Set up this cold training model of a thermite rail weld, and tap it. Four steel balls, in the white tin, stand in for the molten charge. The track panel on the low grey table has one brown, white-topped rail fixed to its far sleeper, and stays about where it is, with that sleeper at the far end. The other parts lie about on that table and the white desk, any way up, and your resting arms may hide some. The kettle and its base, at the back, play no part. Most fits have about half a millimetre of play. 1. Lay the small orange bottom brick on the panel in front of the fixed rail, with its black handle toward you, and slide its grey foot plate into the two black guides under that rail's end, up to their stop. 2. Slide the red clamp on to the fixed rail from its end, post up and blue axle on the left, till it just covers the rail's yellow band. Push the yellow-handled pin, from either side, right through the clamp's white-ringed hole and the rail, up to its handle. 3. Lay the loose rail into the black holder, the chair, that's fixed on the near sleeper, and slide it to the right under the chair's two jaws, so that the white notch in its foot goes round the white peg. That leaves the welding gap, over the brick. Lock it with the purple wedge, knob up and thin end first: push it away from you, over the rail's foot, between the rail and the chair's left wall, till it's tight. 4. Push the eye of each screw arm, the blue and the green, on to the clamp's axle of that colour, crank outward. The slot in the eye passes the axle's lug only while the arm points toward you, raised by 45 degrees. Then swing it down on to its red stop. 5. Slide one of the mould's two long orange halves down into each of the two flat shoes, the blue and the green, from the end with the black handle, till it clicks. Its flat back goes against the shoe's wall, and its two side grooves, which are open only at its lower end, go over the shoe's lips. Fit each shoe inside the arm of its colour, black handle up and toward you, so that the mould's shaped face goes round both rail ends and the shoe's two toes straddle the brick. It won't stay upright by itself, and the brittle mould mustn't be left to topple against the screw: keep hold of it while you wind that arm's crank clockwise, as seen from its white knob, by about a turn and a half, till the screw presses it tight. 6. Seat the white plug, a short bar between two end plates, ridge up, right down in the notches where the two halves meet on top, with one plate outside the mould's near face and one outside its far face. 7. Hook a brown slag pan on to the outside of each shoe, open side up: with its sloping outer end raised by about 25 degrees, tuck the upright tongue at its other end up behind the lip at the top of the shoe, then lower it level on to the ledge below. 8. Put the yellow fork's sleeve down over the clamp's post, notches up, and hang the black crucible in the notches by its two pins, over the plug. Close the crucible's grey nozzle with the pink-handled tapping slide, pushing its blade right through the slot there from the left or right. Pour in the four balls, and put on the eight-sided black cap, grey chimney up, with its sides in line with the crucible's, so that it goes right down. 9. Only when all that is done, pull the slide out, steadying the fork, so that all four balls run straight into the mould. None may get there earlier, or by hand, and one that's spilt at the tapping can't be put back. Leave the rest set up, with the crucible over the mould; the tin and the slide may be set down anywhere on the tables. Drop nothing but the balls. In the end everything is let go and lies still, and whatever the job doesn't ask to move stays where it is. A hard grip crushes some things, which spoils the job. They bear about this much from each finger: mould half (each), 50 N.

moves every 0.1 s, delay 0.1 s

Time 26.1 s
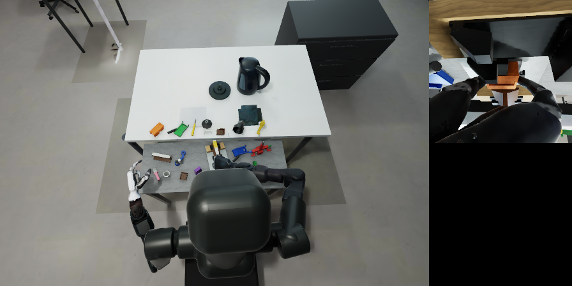C567 R501787341491578562401501484038e587731301 L407735319569498572434458562051e429763217

R497499504
R497499504
R497498505501501500490
R496498505
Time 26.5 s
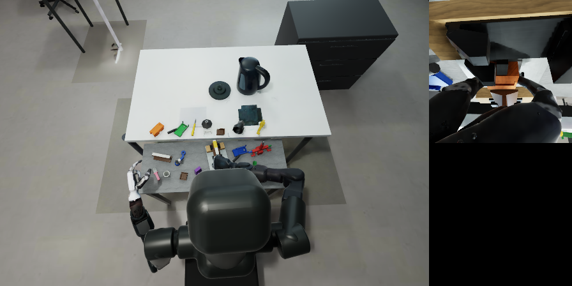C567 R500787341491579561401501484038e586731302 L407735319569498572434458562051e429763217

R495497504
R496497504501499500490
R498498503
R500499504501496500490
